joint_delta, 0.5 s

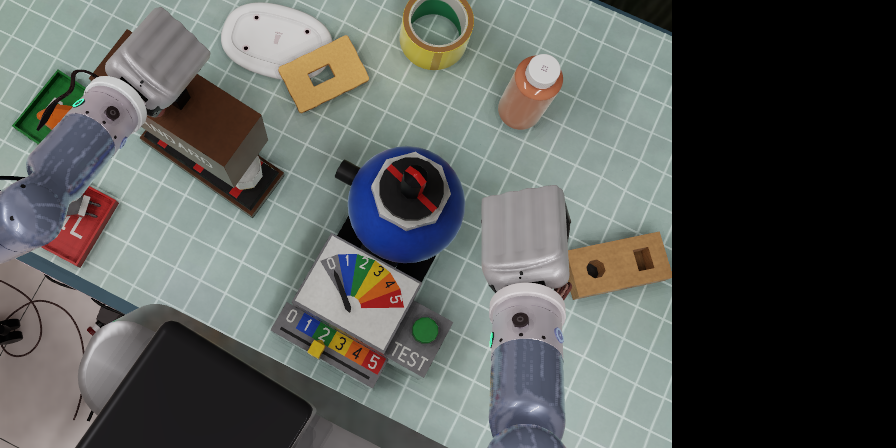R joints 73 -46 33 -117 34 44 -100, 450 -117 280, 0 2 -100, 87 48 1, 72, tips -14 49 150, -28 133 148, -27 76 81, -46 83 80, -63 89 75. L joints -57 -52 -20 -114 -6 51 82, 457 302 219, -2 1 -100, 100 -9 -2, 19, tips 13 74 141, 28 110 138, 26 80 79, 43 81 74, 61 89 69. Camera 230 -36 1109, 19 10 -98, 47 -88 0

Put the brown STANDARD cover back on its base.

R500500500500500500500506t500500500i500500500 L489483499475506537501481i500500500
